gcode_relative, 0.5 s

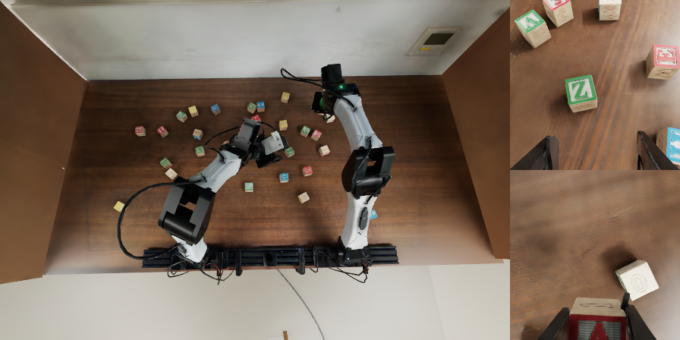R 547 -221 103, 39 -10 -92, -22 -98 2, 29. L 363 -31 96, 22 -71 -67, -95 -30 0, 46. Camera 38 53 933, 30 0 -95, -1 -100 0

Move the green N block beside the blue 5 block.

T1 G91 G1 X-61.6 Y26.8 Z-6.1 A-0.1 B0.7 C4.4 S0.0
T2 G91 G1 X59.2 Y31.0 Z-1.2 A3.7 B1.9 C11.6 S45.3
